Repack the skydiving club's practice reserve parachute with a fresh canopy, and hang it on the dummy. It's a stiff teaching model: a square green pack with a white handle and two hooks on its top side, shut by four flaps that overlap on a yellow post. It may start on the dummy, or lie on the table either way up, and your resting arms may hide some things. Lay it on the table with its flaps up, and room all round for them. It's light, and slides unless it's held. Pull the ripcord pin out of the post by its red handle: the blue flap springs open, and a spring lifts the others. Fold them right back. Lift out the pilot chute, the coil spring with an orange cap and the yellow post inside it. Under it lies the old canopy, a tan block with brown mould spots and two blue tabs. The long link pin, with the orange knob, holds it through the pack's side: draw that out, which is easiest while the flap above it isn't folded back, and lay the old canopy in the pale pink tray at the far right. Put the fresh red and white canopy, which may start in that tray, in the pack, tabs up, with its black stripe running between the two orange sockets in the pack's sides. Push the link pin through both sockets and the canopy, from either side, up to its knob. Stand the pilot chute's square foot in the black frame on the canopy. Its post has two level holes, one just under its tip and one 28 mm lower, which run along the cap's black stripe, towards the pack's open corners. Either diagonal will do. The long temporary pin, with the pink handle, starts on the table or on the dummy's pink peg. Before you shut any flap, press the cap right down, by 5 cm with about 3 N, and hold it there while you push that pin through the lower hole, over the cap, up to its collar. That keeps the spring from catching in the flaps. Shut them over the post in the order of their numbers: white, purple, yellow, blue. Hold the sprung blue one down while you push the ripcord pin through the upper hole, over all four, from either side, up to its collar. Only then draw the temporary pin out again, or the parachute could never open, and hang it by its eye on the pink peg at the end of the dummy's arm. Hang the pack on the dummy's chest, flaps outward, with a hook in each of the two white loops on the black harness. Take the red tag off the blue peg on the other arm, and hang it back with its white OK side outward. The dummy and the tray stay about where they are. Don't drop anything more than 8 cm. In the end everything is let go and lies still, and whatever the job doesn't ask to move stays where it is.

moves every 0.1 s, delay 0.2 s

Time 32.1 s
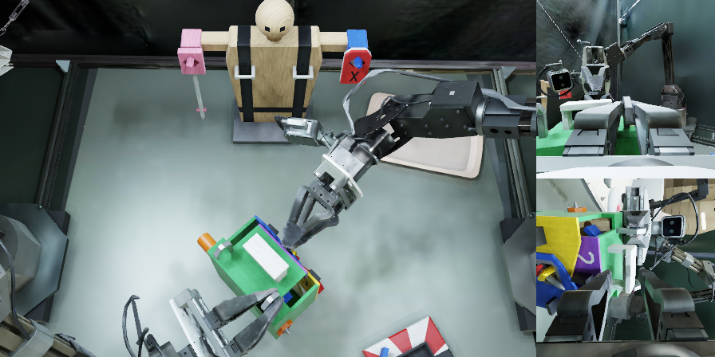C567 R507650290431530434474405484027 L506650275578469554444500583008

R496500497
R496500497
R496500497
R496500497
R497500498
R498500498
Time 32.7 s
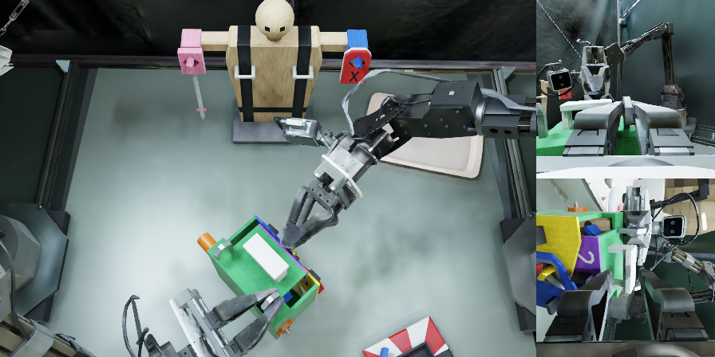C567 R506650290431530434475405483027 L506650275578469554444500583008

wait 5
R498500499
R496500497
R495500495
R495500494
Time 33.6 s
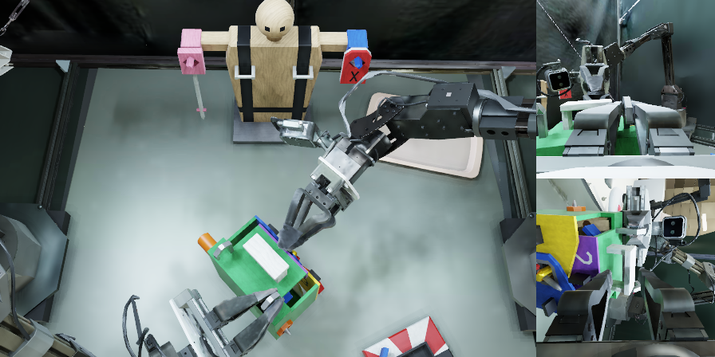C567 R506650289431530434475405483027 L506650275578469554444500583008

R495499495
R495499495
R494499495
R494500495
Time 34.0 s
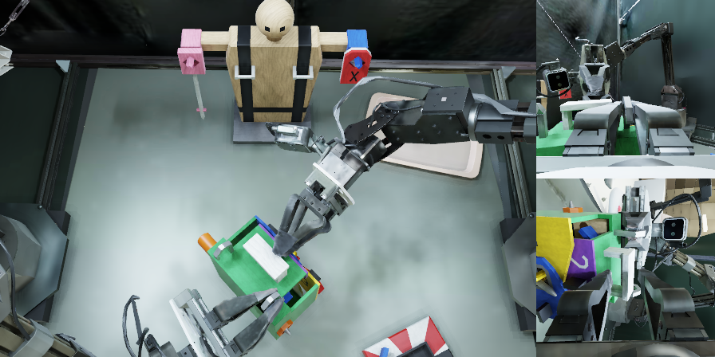C567 R504650287432530434475405483027 L506650275578469554444500583008

R495499495
R495499495
R496499497
R498500499
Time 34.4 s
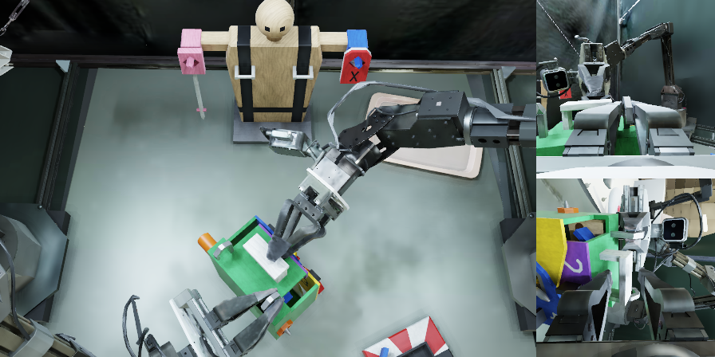C567 R502650285432530434475405483027 L506650275578469554444500583008

hold
hold
hold
R499499500497501503488
R499499500494501506488
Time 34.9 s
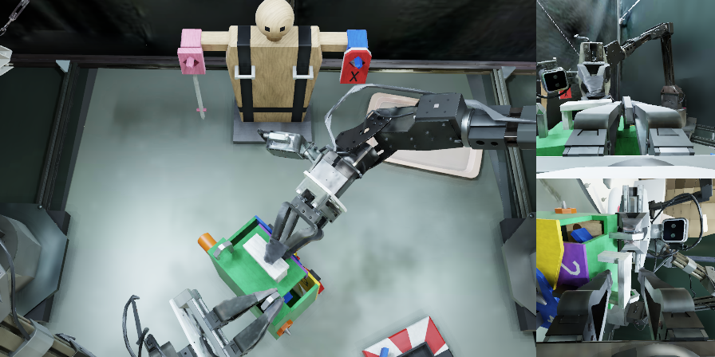C567 R501651285432530434475405483027 L506650275578469554444500583008

R500500500493501507493
R501500501492501507500
R501500501492501508500
R502500501492501508500
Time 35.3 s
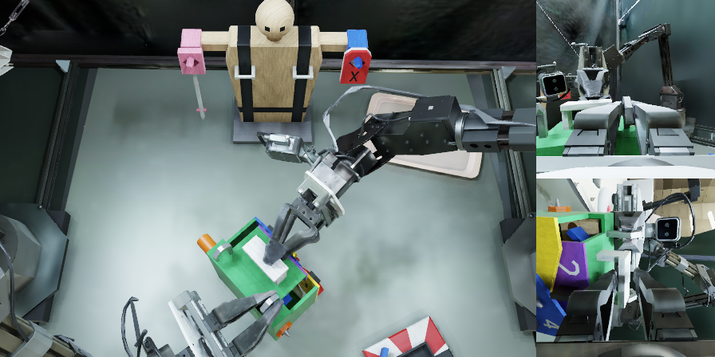C567 R500650284430522432481403488017 L506649275578468553444500583008

R502500502491502507500 L500501502
R502501502491502507500
R502501502494501505500
R503501502497501502500
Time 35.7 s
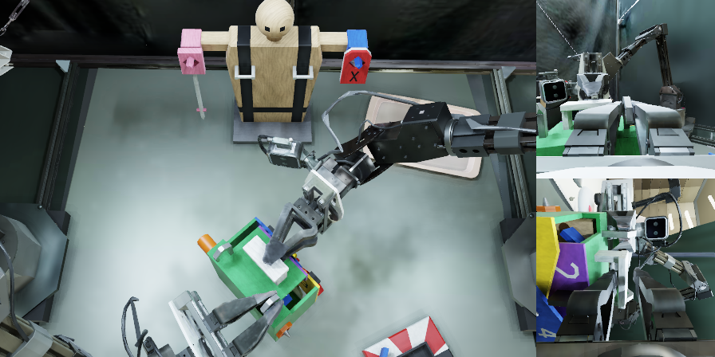C567 R500650284428509432491400497016 L506649275579468553444500583008

R503502502
R503501502
R503501501
R503501501
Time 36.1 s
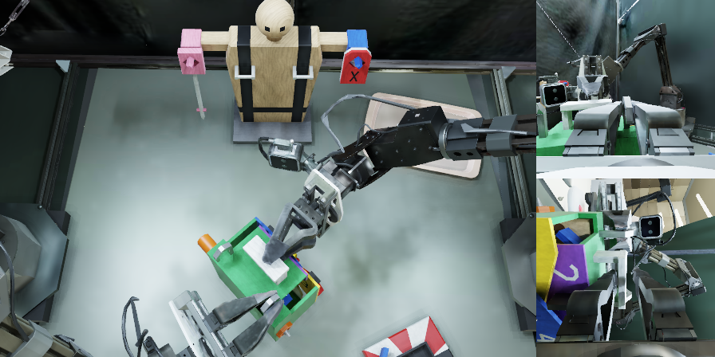C567 R500650284427504432494400501016 L506649275579469553444500583008

R503501502
R503501502
R503501501
R502501501
R501500502 L500500498
L500500498
L500500498
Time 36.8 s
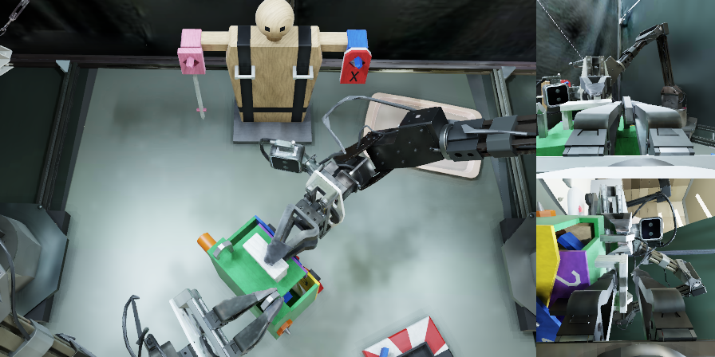C567 R500650284427504432494400502016 L506650275578469554444501583008

L500500498
R501501501 L500500498
L500500498
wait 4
R501500500500499500484
R500499500500500500484
R500499501500500500492
R500499501501500500492
R500499501501500500492
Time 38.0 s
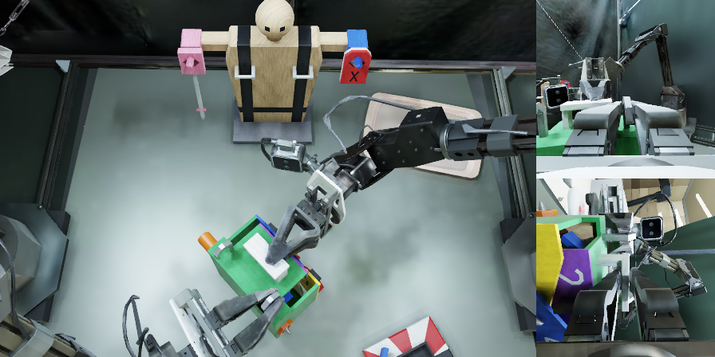C567 R501650284427504432494400502008 L506649275578468554444500583008

hold
hold
hold
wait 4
L500500500500500500523
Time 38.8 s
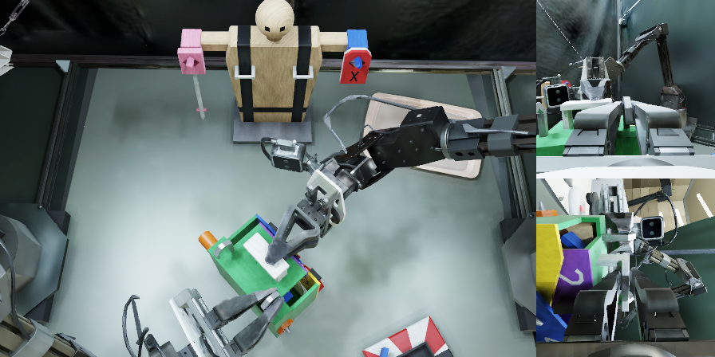C567 R501650284427504432493400501008 L506649275578468554444500583008

L500499500500500499523
L500500500500500500516
R499497500
R498497499
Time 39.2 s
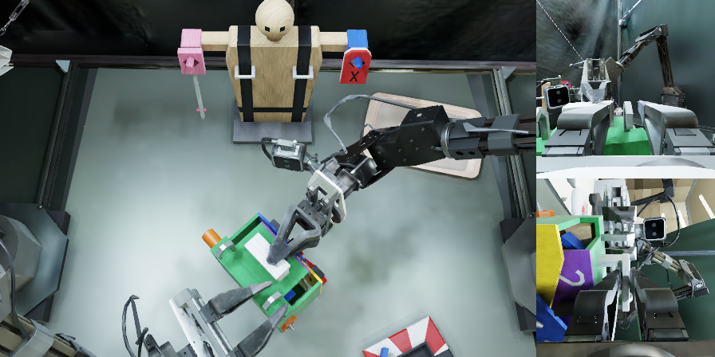C567 R501651284427505432493400500008 L506649275578468554443500582028

R499497499
R499498499
R499497499
R499498499
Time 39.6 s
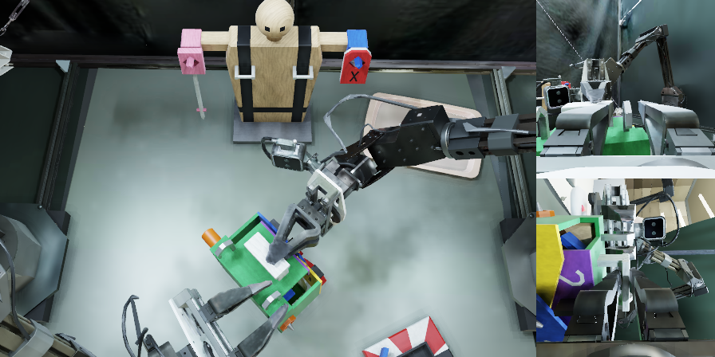C567 R501651284427505432493400500008 L506649275578468554443500582029

R499499499 L491504492
R499499499 L483508487
R499499499 L476510483499500501500
R499498499 L474512483
R499498499 L473511486497500506500
L473509490495500510500
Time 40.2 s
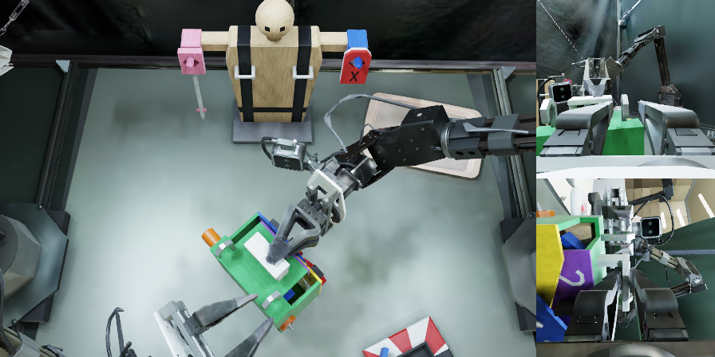C567 R501651284427505432493400500008 L500651271579469553444501583029

R497500498504499496493 L476505493493501512500
R494501496509499491493 L479503495493501513500
R492500496514498489493 L481503497493501513500
R492498494516498490493 L482503498493501513500
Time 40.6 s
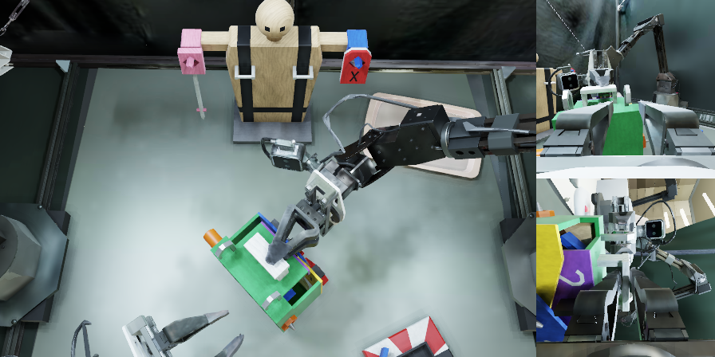C567 R501652285427510432488401499008 L491653267582481554445500584029

R491499492516497490493 L482503498492501513500
R491499492516497490493 L483503498492501513500
R491501492517497489493 L483503498493502513500
R491501493517497490493 L483503497493502513500
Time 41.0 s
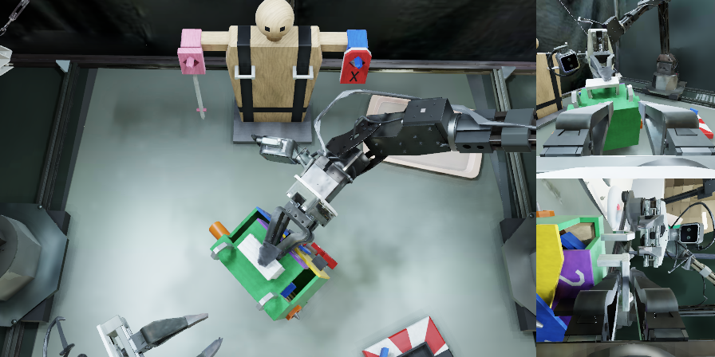C567 R498654284432532434472406482008 L485653265584499554446499584029

R491501493517496490493 L482503497493502513500
R490502494517496490493 L482504496493502514500
R489505494517497490493 L483504496493501514500
R489510495517497489493 L483504496493501514500
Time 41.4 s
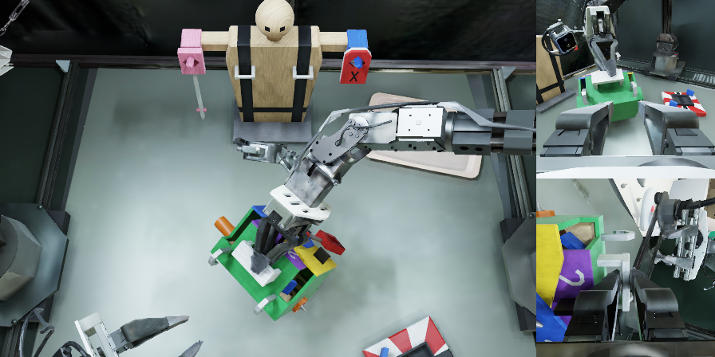C567 R497656283441554440458416465008 L479653265584517551448498586029

R489514494516497489493 L483502495492501513500
R489515495516497489493 L484501493492502512500
R489517495516497488493 L485501492492502512500
R489517496517497488493 L485501492492502512500
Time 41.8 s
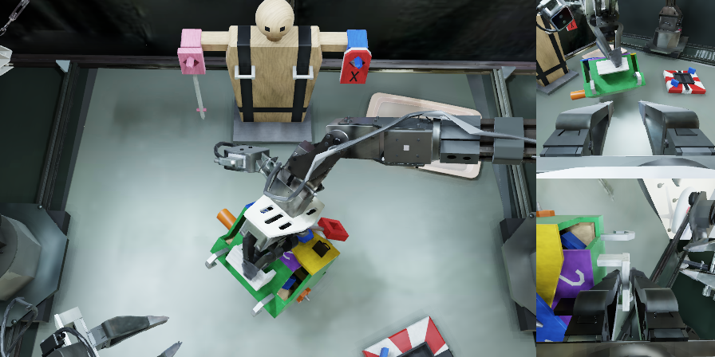C567 R494659282453573450447431450008 L472654264581535548450497587029

R489518495517497489493 L485500492492502513500
R489518495516497489493 L485500492491502513500
R489519495516497489493 L485500492492501512500
R489520495516497489493 L485500491492501512500
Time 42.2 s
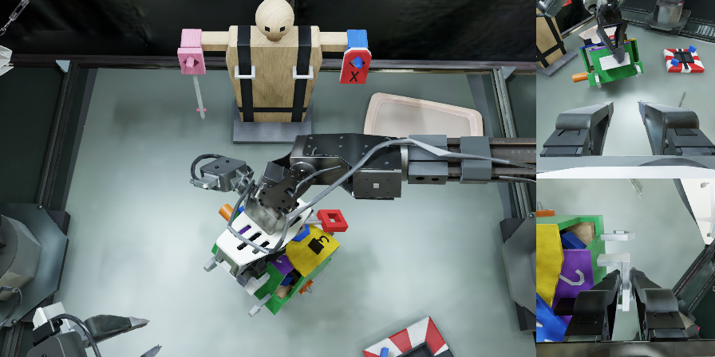C567 R492665282467587464438451438008 L466654263575551542453496588029

R489522496516497489493 L485499491492502512500
R489523495516497489493 L485499491492502513500
R490524495517497488493 L492500493494501508500
R489524495517498489493 L498500496497499503500
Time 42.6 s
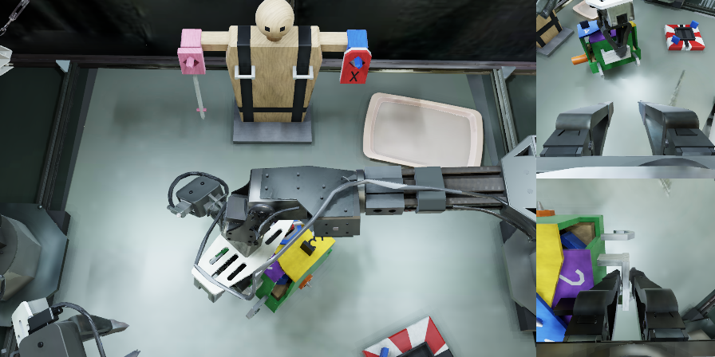C567 R490673281483596479434473430008 L459654261566566536455497589029

R491523496514498491493 L502500497
R492522496511498494493 L504500498
R493515498508499497493 L504499497
R494513498506500499493 L504500497
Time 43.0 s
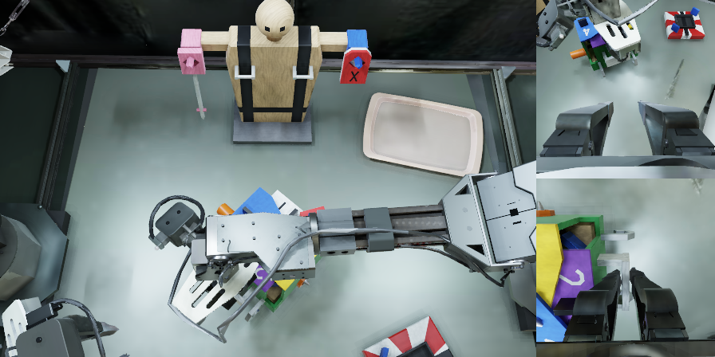C567 R488682280499600495433495426008 L457654261563570533456498590029

R495510498504500501493 L504500498
R496509498 L504500498
R496505497 L504500498
R498508497 L504499497
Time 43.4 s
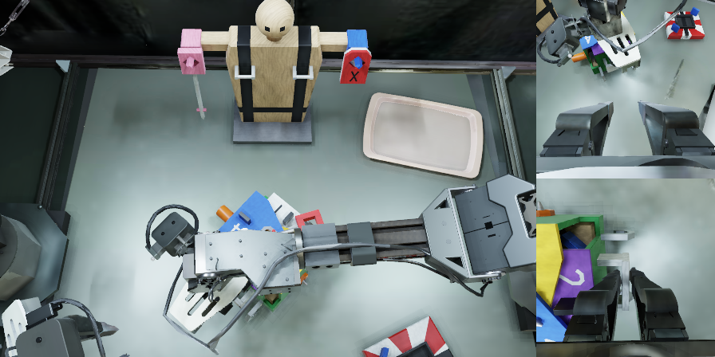C567 R487687280502600499433501425008 L457654261563570533456498590029

R499510497 L504500498
R499511497 L503500498
R499511497 L503501498
R499509497 L503501498
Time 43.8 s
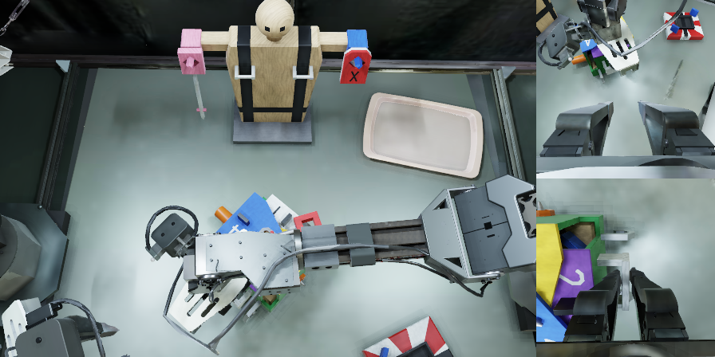C567 R487688280501600499433500426008 L457654260563570532456499590029

R499507497 L503501499
R498504497 L503501499
R499503497 L503501499
R499502497 L503501499
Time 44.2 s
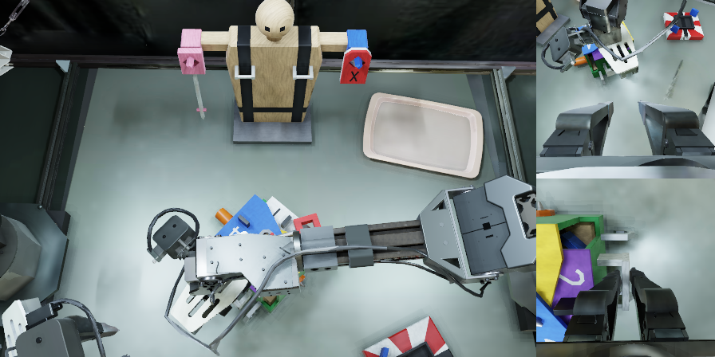C567 R487690280501600499433500426008 L457654260563570532455499590029

R498502497 L503501498
R498502497 L502501498
R498502497
R498501497
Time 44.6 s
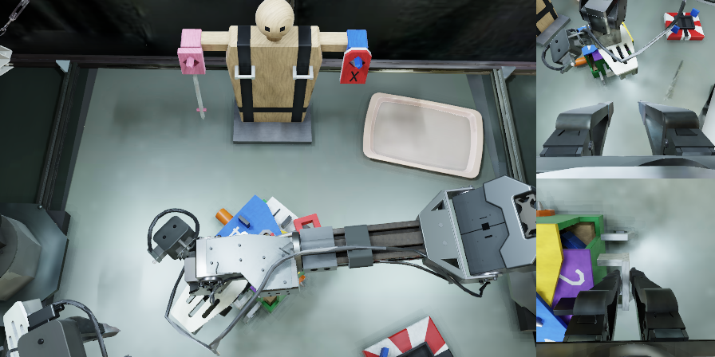C567 R487691280502600499433501426008 L458654260563570533455498589029

R498501497
R498500497
R498500498
R498500499
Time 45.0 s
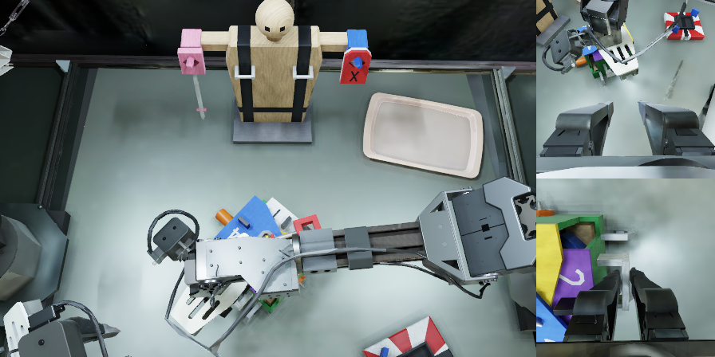C567 R487691280502600500433501425008 L458654260563570533455498589029

R498500499
R498501499
R499500498
R499500498
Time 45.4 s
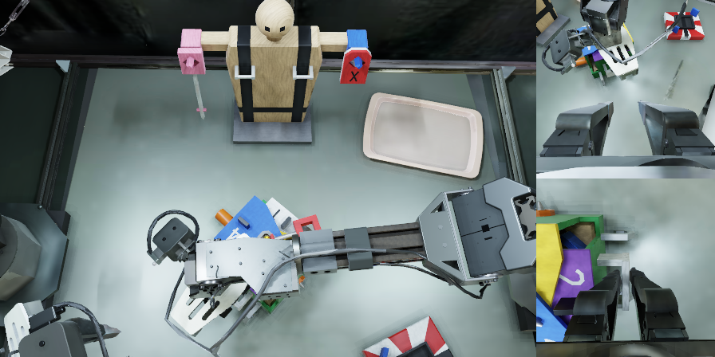C567 R487691280501600501433501425008 L458654260563570533455498589029

hold
hold
hold
R500500500500500500514 L500500500500500500471
R500499499500500500510 L500500501500500500471
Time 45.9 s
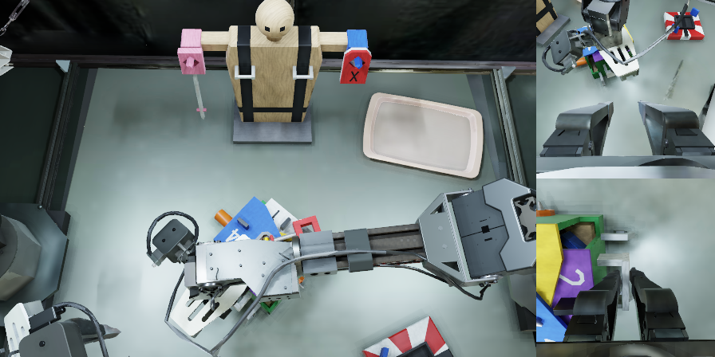C567 R486691280501600501433501425008 L458654260563570533455498589029

R500499499500500500506 L500500500500500500485
hold
R499499499
R499499498
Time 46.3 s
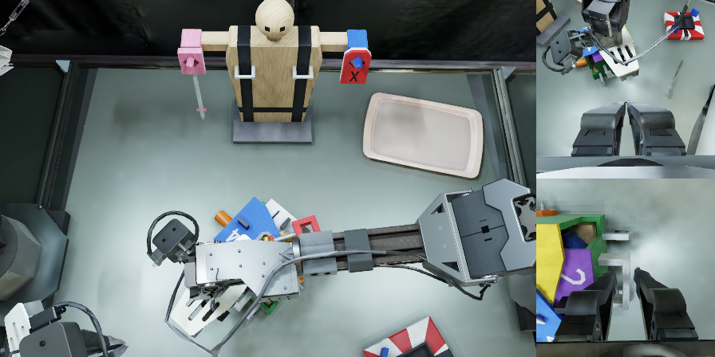C567 R487691280501600501433502425018 L458654260563570533455498589000

R498488498
R499477498
R500471498
R498467498
R500464499499498502500
R503464500500497503500
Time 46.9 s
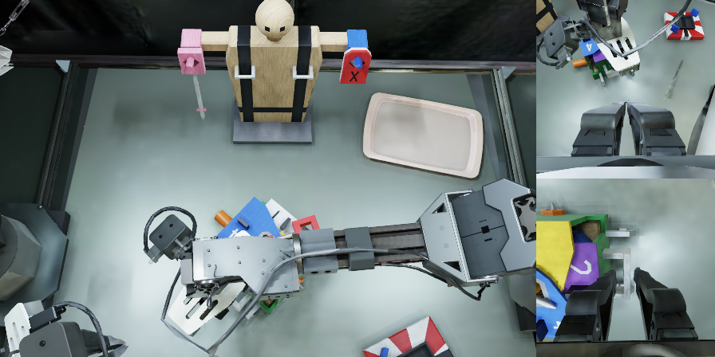C567 R487685280502600502433503426017 L458654260563570533455498589000

R508469503500494505500 L504486505500505500500
R511472506501491507500 L508473510500509501500
R511480506501492506500 L508471512499508500500
R512486508501492506500 L509469513498508500500
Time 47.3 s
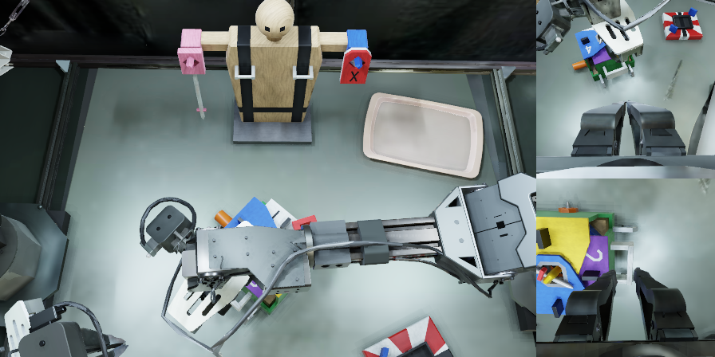C567 R488676280500600502436502423017 L459652261564570532459497591000

R515490509501492507500 L509465512498510500500
R513492509501493506500 L509468512498509500500
R513493510501492506500 L510469514498510500500
R515494512501491506500 L512469515499513501500
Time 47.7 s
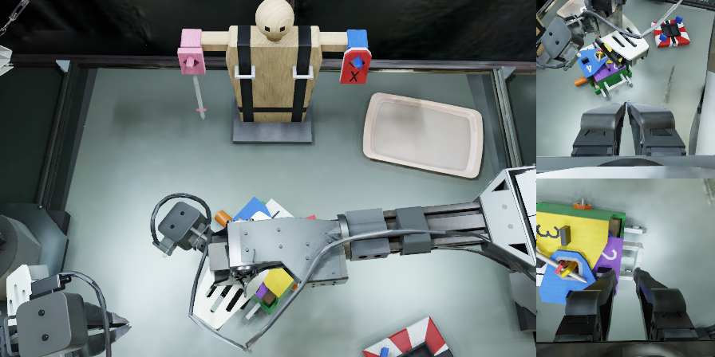C567 R493672282493600504445499417017 L462641265566571524469496595000

R513494512501493506500 L511472514498512500500
R515494514501493507500 L514475517498514500500
R518495516501491507500 L517476520498518500500
R513496513501494505500 L513482516497512500500
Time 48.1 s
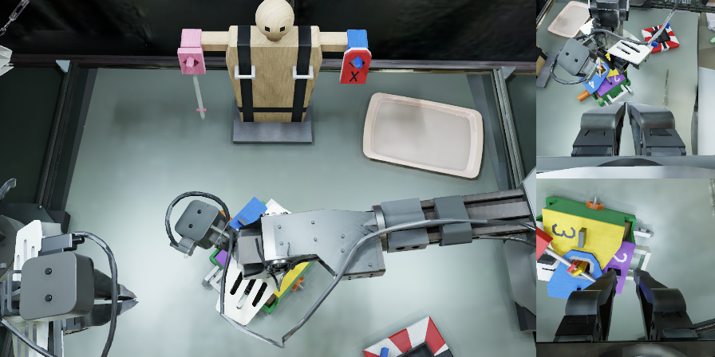C567 R497671284486599504454497411017 L466631271567573514485495599000

R513496513501494506500 L514491516496513499500
R517498514502491507500 L516499516497519500500
R520496516502490508500 L520502525497519499500
R520496516502490508500 L521504526496519500500
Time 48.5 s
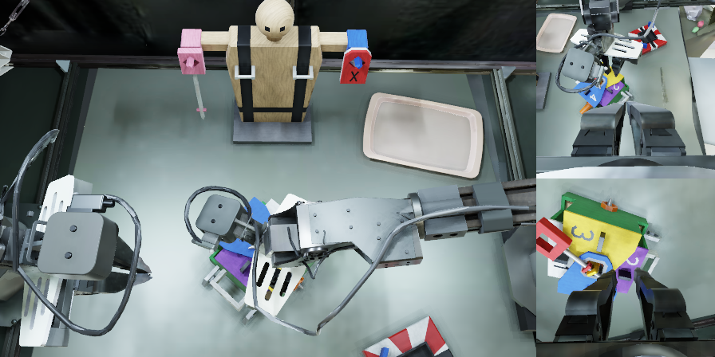C567 R502670287478598504463496407017 L471627277567575500506495600000

R520498516501490508500 L521514523496520501500
R521499515501490507500 L521520522495519501500
R514500512501494505500 L514513513494511499500
R513501511501495504500 L512518510495509499500
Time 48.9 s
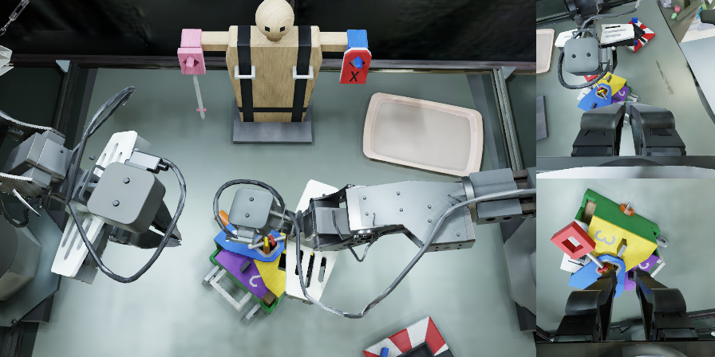C567 R509668291468595503478495403017 L478631287562576482533495594000

R515501510501493505500 L511527509496511500500
R514501511500494505500 L510529510497509501500
R514501512500494505500 L509531511496508501500
R515502512500493505500 L509535510497510501500
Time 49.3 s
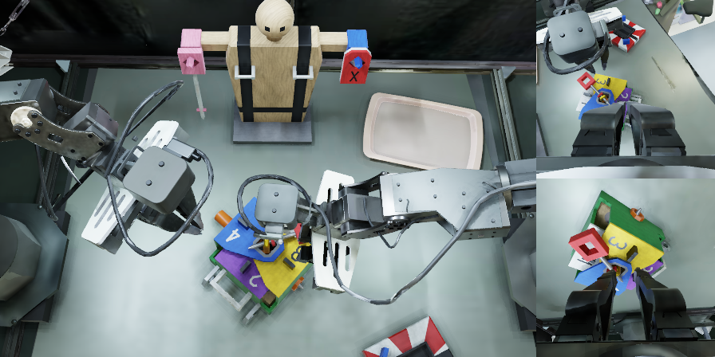C567 R514667294462592502487496401017 L482638292559575471547497588000

R514502510501494504500 L508532510497508501500
R514502510500495505500 L507532509496507501500
R515502510500493505500 L507535508497507500500
R514503511500494504500 L506532507497506500500
